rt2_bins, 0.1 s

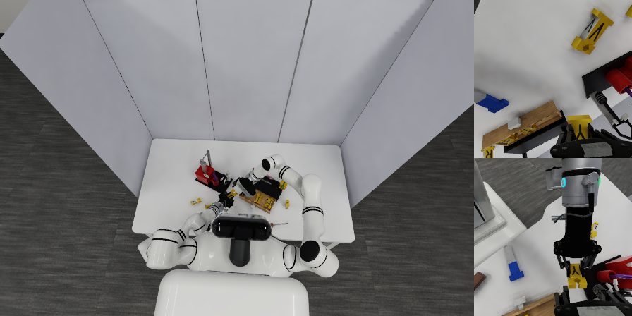R 379 27 163, -3 43 -90, 65 70 31, 50. L 362 69 105, 68 -36 -64, 65 70 30, 24. Camera -151 -2 1458, 48 3 -88, 7 -100 0

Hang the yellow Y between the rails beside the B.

0 127 131 122 128 128 128 48 128 128 128 128 128 128 206
